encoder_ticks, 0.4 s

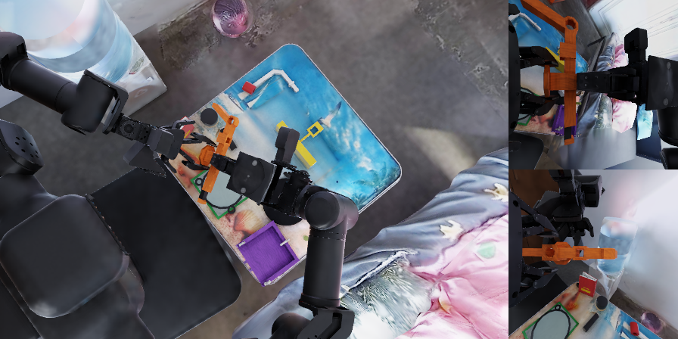R joints -63 -36 70 -84 -130 73 -2, 350 19 348, -36 79 -50, 38 -37 -85, 50. L joints -9 69 -38 -148 50 35 6, 334 55 319, 51 -71 -48, -85 -50 -16, 50. Camera 313 -153 1497, 7 9 -99, 78 -62 0
1326,1640,2844,1090,571,2884,2023,50,1946,2830,1613,364,2620,2447,2121,50

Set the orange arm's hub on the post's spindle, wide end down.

1318,1644,2872,1076,570,2856,2026,50,1946,2830,1613,364,2620,2447,2121,7
